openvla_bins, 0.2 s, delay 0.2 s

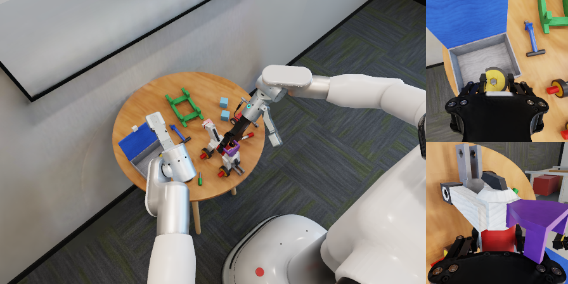R 42 21 973, -54 76 37, -53 4 -85, 40. L -152 50 916, -28 -2 96, 88 -41 25, 32. Camera 932, 0 -50 -86

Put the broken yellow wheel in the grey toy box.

128 128 128 128 128 128 0 111 132 148 128 119 114 0
